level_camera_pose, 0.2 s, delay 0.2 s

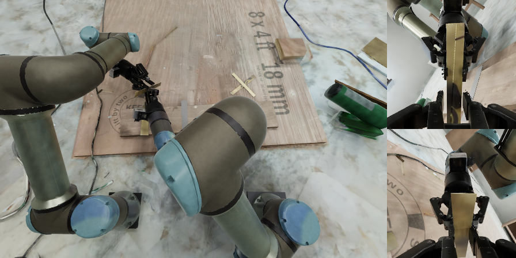R -208 629 422, -38 27 89, 39 -82 42, 23. L -207 648 464, 81 9 -58, -39 83 -41, 30. Camera 775, -1 93 36, 100 1 0
R448657355462527589539418542023 L448662366581509442461583459030

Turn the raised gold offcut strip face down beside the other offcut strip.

R449658353460532586526414544000 L446662367581510442461583459088
